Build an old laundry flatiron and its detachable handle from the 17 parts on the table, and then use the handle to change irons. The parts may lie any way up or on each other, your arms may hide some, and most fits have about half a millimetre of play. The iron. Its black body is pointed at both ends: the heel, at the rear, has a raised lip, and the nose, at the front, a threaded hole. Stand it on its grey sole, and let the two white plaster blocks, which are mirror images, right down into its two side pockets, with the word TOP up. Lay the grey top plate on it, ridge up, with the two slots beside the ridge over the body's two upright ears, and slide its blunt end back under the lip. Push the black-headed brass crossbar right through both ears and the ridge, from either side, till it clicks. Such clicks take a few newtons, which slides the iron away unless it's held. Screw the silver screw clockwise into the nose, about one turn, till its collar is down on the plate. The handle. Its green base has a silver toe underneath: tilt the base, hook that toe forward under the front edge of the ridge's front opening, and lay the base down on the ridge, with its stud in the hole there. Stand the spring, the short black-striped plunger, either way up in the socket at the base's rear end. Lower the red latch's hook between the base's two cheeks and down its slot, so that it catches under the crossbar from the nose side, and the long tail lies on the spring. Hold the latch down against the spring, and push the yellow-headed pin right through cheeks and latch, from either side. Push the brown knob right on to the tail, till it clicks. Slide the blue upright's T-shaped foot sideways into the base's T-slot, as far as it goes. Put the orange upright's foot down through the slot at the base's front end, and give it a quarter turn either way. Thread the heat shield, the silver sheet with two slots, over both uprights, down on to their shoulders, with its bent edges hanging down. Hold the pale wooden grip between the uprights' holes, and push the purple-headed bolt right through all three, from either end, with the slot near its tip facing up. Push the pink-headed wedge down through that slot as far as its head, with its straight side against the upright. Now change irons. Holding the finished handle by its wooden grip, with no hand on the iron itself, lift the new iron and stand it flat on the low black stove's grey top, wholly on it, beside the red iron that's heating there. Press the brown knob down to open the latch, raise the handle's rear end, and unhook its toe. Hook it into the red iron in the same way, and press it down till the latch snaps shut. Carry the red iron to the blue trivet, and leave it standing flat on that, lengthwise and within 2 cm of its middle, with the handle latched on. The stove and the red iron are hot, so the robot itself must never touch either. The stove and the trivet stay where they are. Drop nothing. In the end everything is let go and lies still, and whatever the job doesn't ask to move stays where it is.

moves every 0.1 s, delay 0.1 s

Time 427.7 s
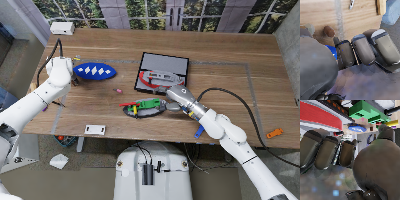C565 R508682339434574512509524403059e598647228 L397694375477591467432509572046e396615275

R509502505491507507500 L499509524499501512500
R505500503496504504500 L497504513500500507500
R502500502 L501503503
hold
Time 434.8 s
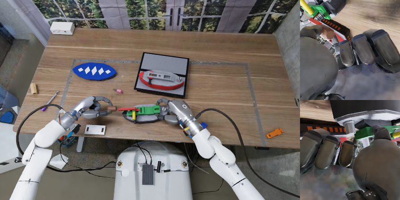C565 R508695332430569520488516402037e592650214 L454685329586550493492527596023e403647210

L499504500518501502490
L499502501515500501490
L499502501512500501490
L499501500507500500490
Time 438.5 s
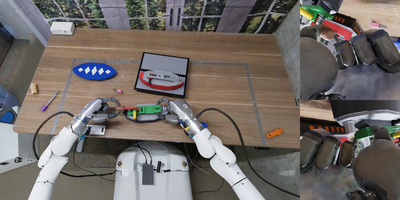C565 R509695333431569520488516402037e592650214 L463687330585552508491499600023e411652211

R497500498 L506500496
R497500498 L506500496
R497500498 L506500496
R497500498 L506500496
R497500498 L506500496
R497500498 L506500496
R498500499 L503500498500501500490
R500500500 L500500500500500500490
R500500500500500500517 L501500500500500500517
R500500500500500500517 L501500500500500500517
R500500500500500500514 L501500500500500500514
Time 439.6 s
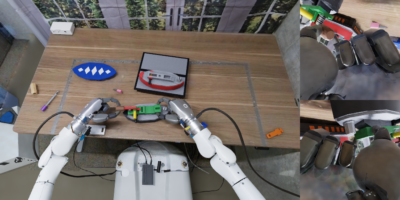C565 R509695333430569520488516402041e592650214 L463687330585552508491499600028e411652211

hold
hold
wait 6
R503490499 L491496502
R507480497 L483492504
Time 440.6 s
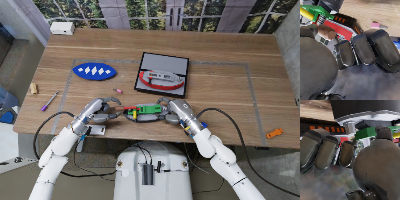C565 R509694333430569520488516402048e593650214 L463686330585552508491499600034e410652212

R518472496502495496500 L476486514500503501500
R525468495504490493500 L475482523499507501500
R533469498506483489500 L495488537500510506500
R535474497507478485500 L518498546501512510500
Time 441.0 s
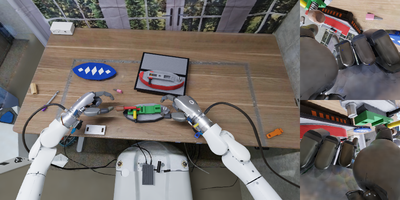C565 R515684330432573513500519402048e601643215 L455681336585553502497501600034e406650220

R539476501509477483500 L539508539501510512495
R539475501510477483500 L547516531502505513495
R541476498511478482500 L549519519502502510500
R543476496511480482500 L547517512502500507500
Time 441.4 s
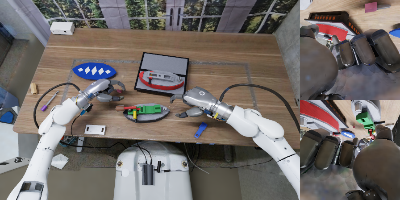C565 R529674326448585501538525411048e614629228 L469687350573568495507500600032e408650237

R545477492513482481500 L535513506501500505500
R546478489514482480500 L526509503501500504500
R546477485515484480500 L513503503
R547478483517485480500 L506499500
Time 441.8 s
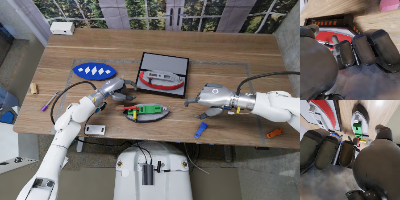C565 R546667320472596506568524430048e621615234 L481693353568574497506498600032e413652239

R542487478517487480500e504493477
R537495477517489479500
R522517478516495479495
R509536479516499480495
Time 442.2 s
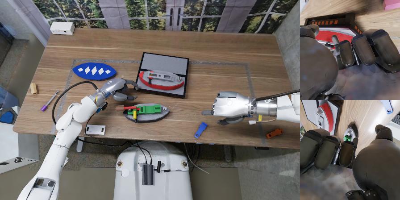C565 R563665312501596527585514449048e622613225 L481693353568574497506498600032e413653239

R490551480511503485500e484527450
R478555485508507490500e485517456
R475556483505507492500
R472554481503506494500
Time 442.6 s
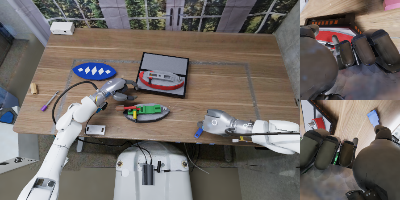C565 R562685308525587542583503444046e616624209 L481693353568574497506498600032e413653239

R476541487503505496500
R479531489501503498500
R488516493
R494506496
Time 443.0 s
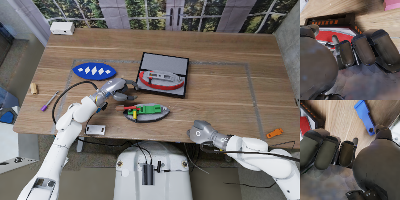C565 R555700304534584543579500439046e610631201 L482692353568574497506498600032e413653239

hold
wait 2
R502508505500500501493
R506515510500500501493
R509518511
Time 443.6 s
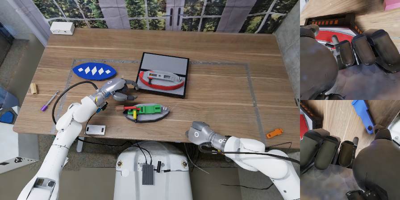C565 R555703305533584543579501439039e609632201 L482692353568574497506498600032e413652239

R507516510
R504514507500500500492
R503513505500500500491
R502508503
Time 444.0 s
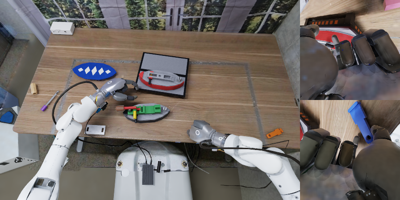C565 R558709308533584543579501439031e609633204 L481692353568574497506498600032e413652239

R501503501
R501502501500500499473
R502502501500500499473
R501501501500500500487
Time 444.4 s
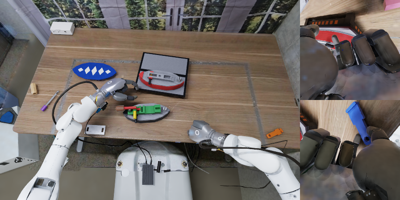C565 R557710308533584543579501439016e609634204 L482692353568574497506498600032e413652239

R502501500500500500487
R502501500500500500487
hold
hold
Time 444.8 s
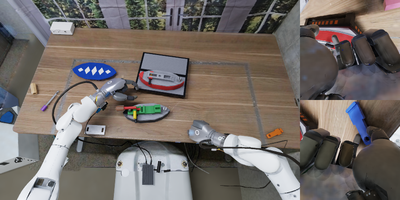C565 R557710308532584543579501439016e609633204 L482692353568574497506498600032e413652239

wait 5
R500491500 L495498500
R500481500 L489497500
R489467506498502505490 L481495501
R480461512496505511490 L477494501
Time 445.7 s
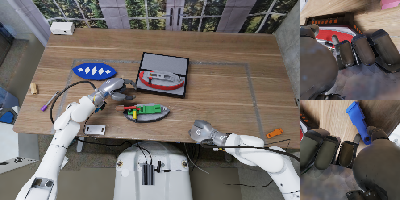C565 R558707307532586540578500438016e609633205 L479691353568573497507498600032e412652239

R471459522494507517490 L480494501
R466462527492509521490 L484496501
R463466529491510523490 L492499500
R461468527490511523490 L496501500
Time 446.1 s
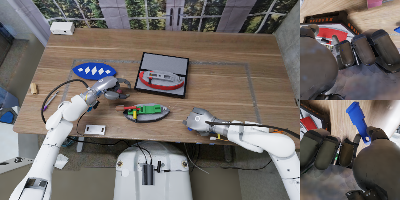C565 R546693313512596526569511429016e608637213 L472689354568573497507498600032e408650239

R460469526489511523490
R459470525490510524490
R458471524490510524490
R458472522489510524490
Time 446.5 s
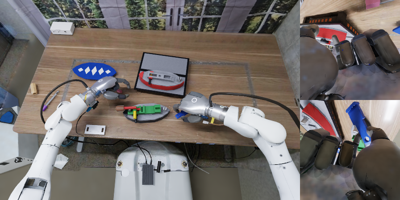C565 R530681323482598510552518416016e603643222 L472689354568574497507498600032e408650239

R458472522489510524490e481515515
R458474522489510524490e478516513
R457478521489509524490
R456480521489509525490
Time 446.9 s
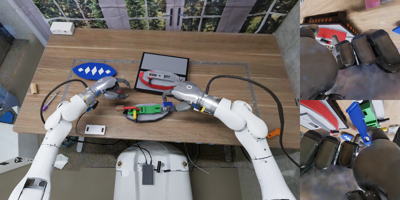C565 R515672331452588500532517407016e594649227 L472689354568574497506498600032e408650239

R457487521488510525490
R457493520488510525490
R459502518489509523490
R461507518490509522490
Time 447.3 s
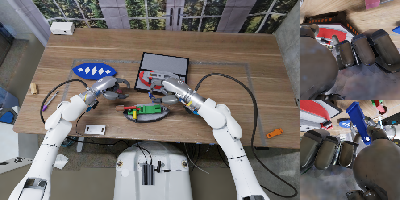C565 R499669340425566496513508401016e580656228 L472689354568574497506498600032e408650239

R473516511493506515490
R482522504495503509490
R492521500498501505490
R496518498
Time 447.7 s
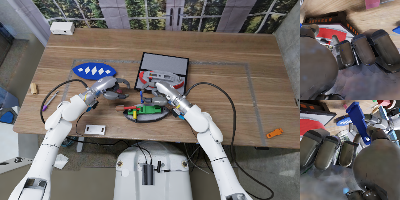C565 R490678343414550496504500400016e571659228 L472689354568574497506498600032e408650239

R499508500
R498499502
R498493503
R498493503
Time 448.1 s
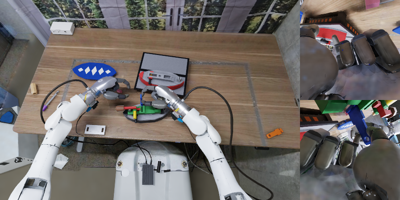C565 R490682342413550496504499400016e570659229 L472689354568574497506498600032e408650239

R498493502
R498493502
R498494502
R499496501
R500498501
hold
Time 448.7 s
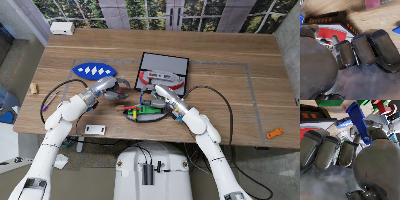C565 R489681342413549496504500400016e570659229 L472689354568574497506498600032e408650239

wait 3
R500500498
R501499497
R502499496
R503500496
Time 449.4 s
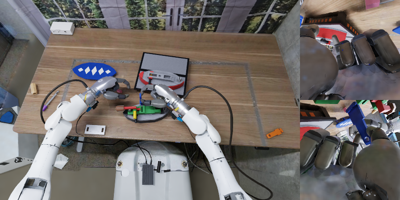C565 R489680342413549496505501400016e570659229 L472689354568574497506498600032e408650239

R503501496
R502502496
R502503496
R502503497
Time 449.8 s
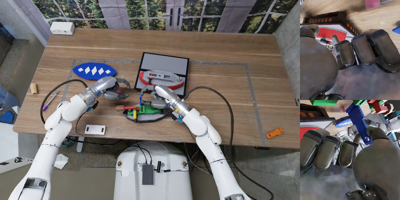C565 R489680341413549496505501400016e570659228 L472689354568574497506498600032e408650239

R502503497
R502503497
R502503496
R502503496
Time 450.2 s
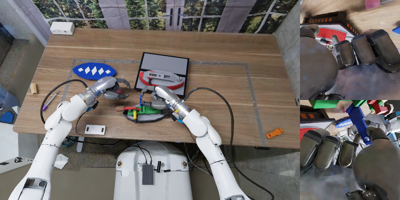C565 R489680340413548497504501400016e570659227 L472689354568574497506498600032e408650239

R502503495
R502502494
R501502496
R501503498
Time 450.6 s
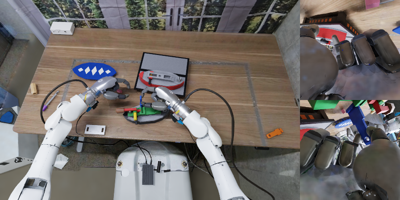C565 R490680339413548497504501400016e571659226 L472689354568574497506498600032e408650239

R501503499
R501503499
R501503499
R501502499
R501502499
hold
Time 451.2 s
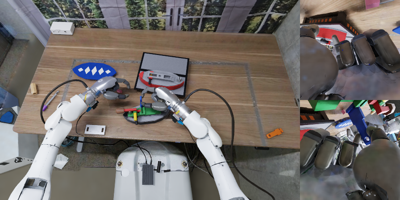C565 R490680339413549497504501400016e571659225 L472689354568574497506498600032e408650239

hold
hold
hold
R500499502501499500490
R500499503501496499490
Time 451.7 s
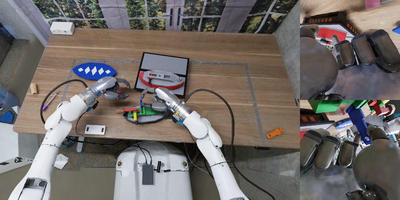C565 R490681338413549496505501400016e571659226 L472689354568574497506498600032e408650239

R500498502501497499490
R500498501
R499499498
R499500497
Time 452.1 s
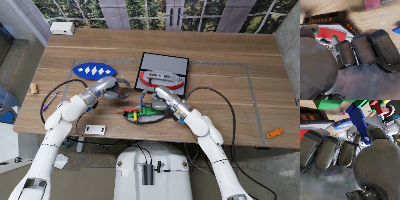C565 R490681339414550494508501400016e572659228 L472689354568574497506498600032e408650239

R499500497
R499501497
R499501497
R500501496
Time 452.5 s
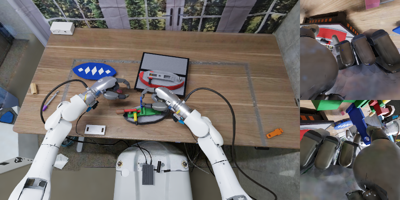C565 R490681338414550494507501400016e572659227 L472689354568574497506498600032e408650239

R500500496
R500499496
R500499497
hold
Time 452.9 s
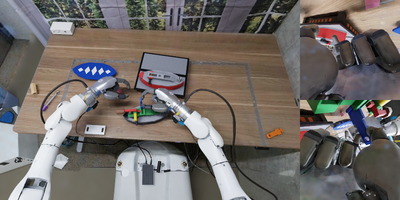C565 R490681336414550494508502400016e572659226 L472689354568574497506498600032e408650239

hold
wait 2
R501500496
R501500491
R501500488499499500490
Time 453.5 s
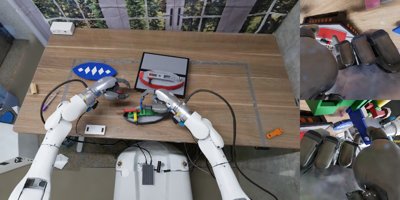C565 R490681335414550494508502400016e572659224 L472689354568574497506498600032e408650239

R502500488
R502500491
R501500493
R501500495
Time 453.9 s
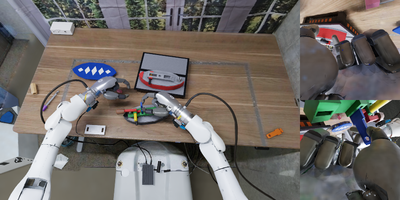C565 R491681331414550493509501400016e573659221 L472689354568574497506498600032e408650239

R501500495
R500500497
hold
hold
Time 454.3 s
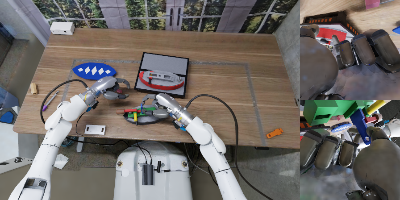C565 R491681330414550493508501400016e573659220 L472689354568574497506498600032e408650239

hold
R500500500500499500521
R500500500500499500521
R500500500500500500515
hold
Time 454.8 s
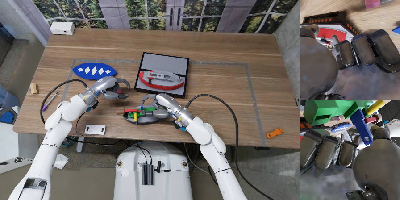C565 R491681330414550493509501400031e574658220 L472689354568574497506498600032e408650239

hold
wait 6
R505491500
R509483501
R523476501501499495500
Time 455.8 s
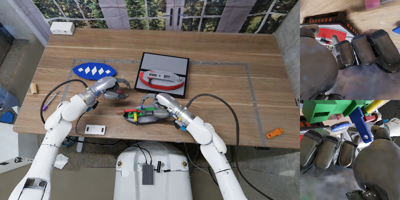C565 R492679330414550492509500400032e575658219 L472689354568574497506498600032e408650239

R533475499501498491500
R548476498503498483506
R557481496504498476506
R564486496505498475500
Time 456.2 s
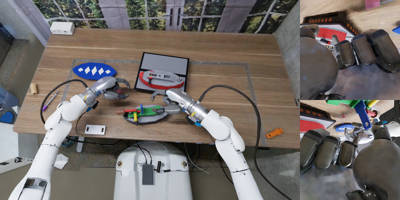C565 R506671328424564490512499401036e584654217 L472689354568574497506498600032e408650239

R564492494505497476500
R565499494504497478500e541471496
R565502493505497480500e537470495
R566506493504497481500
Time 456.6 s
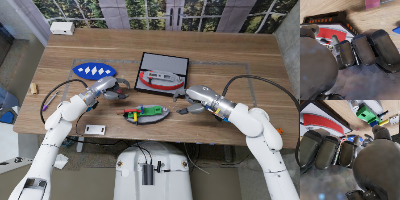C565 R531668326449586492517501401037e600645216 L472689354568574497506498600032e408650239

R566508492503497481500
R566509493503498482500
R566510493504498482500
R565512493504498482500
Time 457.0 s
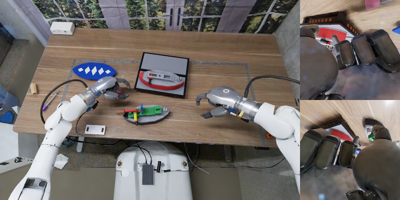C565 R556671323473596496522502402037e610635213 L472689354568574497506498600032e408650239

R565511492503498483500
R564511492503498484506
R564512492504497484506
R563513491504497485505
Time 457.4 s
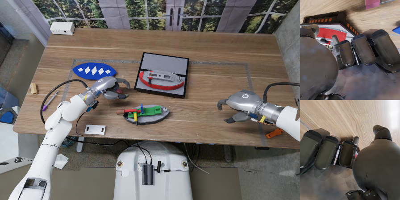C565 R581677319497600500527501404041e614629210 L472689354568574497506498600032e408650239

R563513491504498485500
R563515491504498486505
R561515490504498487500
R560517490504499488505e503494494
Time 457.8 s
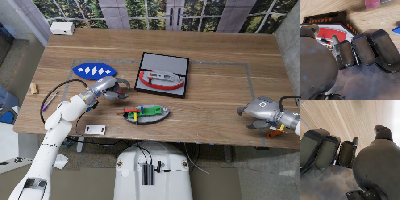C565 R607684315519598506532500405046e615627208 L472689354568574497506498600032e408650239

R558516491505499489500e504491493
R558521487504498488500
R556523486503498489500
R549521488503498491500e508483491
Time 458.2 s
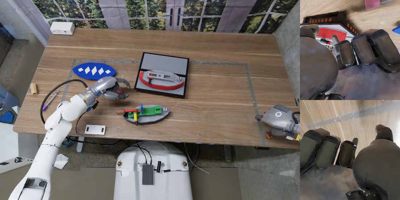C565 R631692311536592514535500406049e615625206 L472689354568574497506498600031e408650239

R546519489503498492500e510479491
R536519487501498493500
R527518488500500495500
R513508495
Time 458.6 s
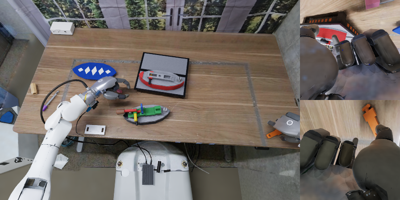C565 R648699308546587519537501407049e617620204 L472689354568574497506498600031e408650239

R504503497
hold
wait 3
R505507504500499500494
R511515507500499500494
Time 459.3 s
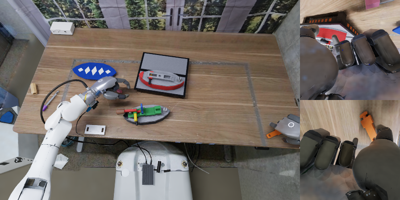C565 R650701307547586519537501407049e618620204 L472689354568574497506498600031e408650239

R511518506
R508518505
R505516504500500500492
R504514503500500500492
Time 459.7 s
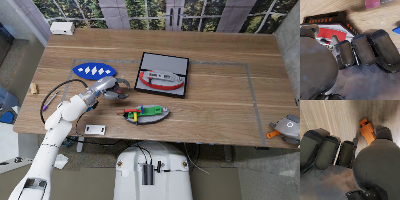C565 R654707309547586520538500408043e619620209 L472689354568574497506498600031e408650239

R502508502
R501502501
R501501500500500500464
R500501500500500500464
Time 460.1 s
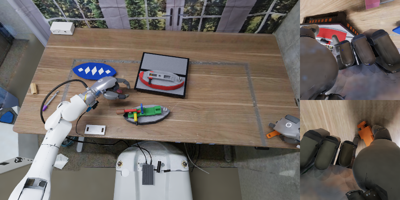C565 R655709309547586520538501408030e619621211 L472689354568574497506498600031e408650239

R500501500500501500480
R500501500500501500480
R500501500500500500480
hold
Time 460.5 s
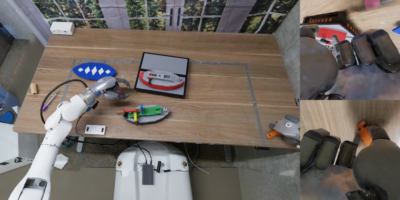C565 R655710310547586520538501407024e619621211 L472689354568574497506498600031e408650239

hold
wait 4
R500491499 L507493498499502498500
R500481499 L515486495499503497500
R488470504501502502490 L527474494500505496500
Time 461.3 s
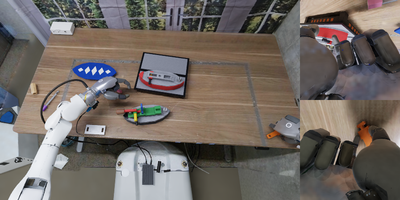C565 R654708309547586519538500407024e618621210 L473688353569572495508499600031e408650240

R476466509501503504490 L537465491500507494500
R458469512502505507490 L544459488499509493500
R448472515502507509490 L547455488499509492500
R442474517503506510490e488515487 L548453488500509492505
